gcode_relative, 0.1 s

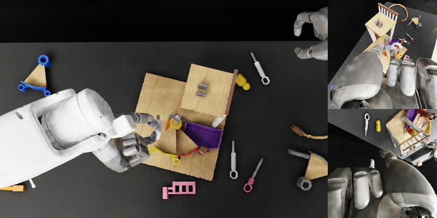R 583 -268 250, 2 26 -97, -100 6 0, 30, tips -50 -75 196, -46 -112 196, -26 -77 96, -8 -80 90, 10 -86 79. L 379 53 234, 34 -86 -40, -77 -1 -63, 9, tips -43 86 189, -42 103 190, -25 79 99, -6 81 93, 14 87 84. Camera 260 33 1030, 20 0 -98, 2 -100 0

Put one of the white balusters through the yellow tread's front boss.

T1 G91 G1 X0.0 Y0.0 Z0.0 A0.0 B0.0 C0.0 S31.3
T2 G91 G1 X-10.5 Y-6.8 Z-4.9 A-1.2 B5.7 C1.8 S0.0
